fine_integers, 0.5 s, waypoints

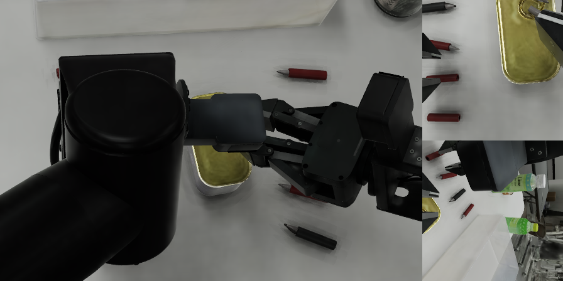R 460 -17 99, 47 78 -42, 86 -51 0, 18. L 426 114 39, 0 -1 -100, -100 -3 0, 24. Camera 179 175 856, 33 -19 -93, -8 -98 17
45998,-1699,9949,-19789,-11275,-12686,1753,42617,11444,3919,22448,-21842,48,2395

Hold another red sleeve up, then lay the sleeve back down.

41611,-3423,9930,-19862,-11252,-12605,1812,46007,12654,3527,20531,-23765,-50,2434
